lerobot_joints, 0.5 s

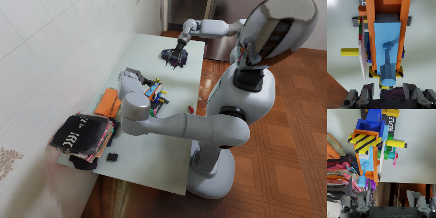R joints -5 3 -32 101 -129 3 70, 409 -261 333, 16 79 -59, -99 9 -15, 58. L joints -40 -68 96 -81 98 -10 -40, 498 -135 266, -8 -69 -72, 99 -11 0, 46. Camera 134 540 1041, 21 -53 -82, -93 -38 0
{"right_j1.pos": -5.5, "right_j2.pos": 2.8, "right_j3.pos": -32.3, "right_j4.pos": 101.4, "right_j5.pos": -129.0, "right_j6.pos": 2.6, "right_j7.pos": 70.3, "right_grip.pos": 57, "left_j1.pos": -40.0, "left_j2.pos": -68.1, "left_j3.pos": 95.8, "left_j4.pos": -81.5, "left_j5.pos": 98.0, "left_j6.pos": -10.0, "left_j7.pos": -40.0, "left_grip.pos": 45}

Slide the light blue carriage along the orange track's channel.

{"right_j1.pos": -5.5, "right_j2.pos": 2.8, "right_j3.pos": -32.3, "right_j4.pos": 101.4, "right_j5.pos": -129.0, "right_j6.pos": 2.6, "right_j7.pos": 70.3, "right_grip.pos": 58, "left_j1.pos": -39.2, "left_j2.pos": -66.3, "left_j3.pos": 96.6, "left_j4.pos": -81.8, "left_j5.pos": 98.9, "left_j6.pos": -8.1, "left_j7.pos": -40.6, "left_grip.pos": 45}
